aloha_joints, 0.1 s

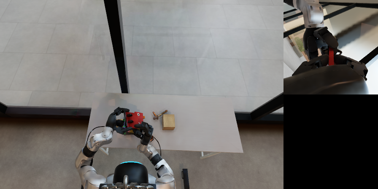R joints -20 -12 37 12 -30 -32 -74, 280 -5 259, 38 81 46, 18 -55 82, 9, tips -19 82 125, -19 96 121, -51 43 53. L joints -37 37 -13 -27 -79 52 50, 314 23 283, 19 -98 8, 98 19 -7, 83, tips 23 29 128, 23 121 127, 47 33 51. Camera 31 -30 1110, 45 -1 -89, 0 -100 2
[-0.639, 0.644, -0.228, -0.480, -1.380, 0.902, 0.873, 0.84, 0.023, 0.029, 0.128, 0.023, 0.121, 0.127, 0.047, 0.033, 0.051, -0.344, -0.206, 0.643, 0.211, -0.519, -0.553, -1.293, 0.09, -0.019, 0.082, 0.125, -0.019, 0.096, 0.121, -0.051, 0.043, 0.053]

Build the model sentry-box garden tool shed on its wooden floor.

[-0.639, 0.644, -0.229, -0.480, -1.380, 0.902, 0.873, 0.40, 0.023, 0.029, 0.128, 0.023, 0.121, 0.127, 0.047, 0.033, 0.051, -0.344, -0.205, 0.643, 0.213, -0.519, -0.555, -1.295, 0.24, -0.019, 0.082, 0.125, -0.019, 0.096, 0.121, -0.051, 0.043, 0.053]
